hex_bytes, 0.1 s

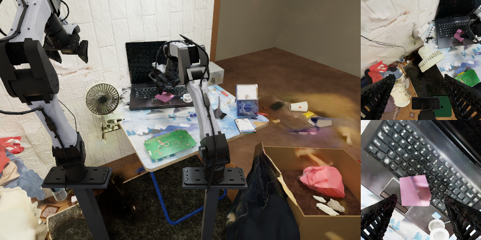R -69 557 1040, -23 95 23, 68 -1 73, 94. L -385 308 797, 0 88 47, 100 0 -1, 94. Camera 625, 0 59 81, 100 0 0

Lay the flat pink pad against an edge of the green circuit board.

8057FE801807806805000800800800800800800000
